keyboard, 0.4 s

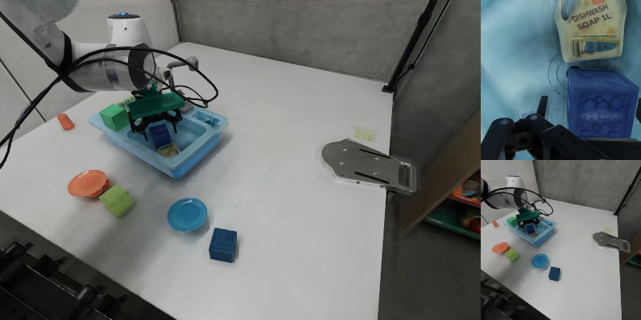R -253 505 587, 0 100 0, -90 0 -43, 88. Camera 572, 0 72 69, 100 0 0

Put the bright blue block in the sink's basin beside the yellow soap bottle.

> r50
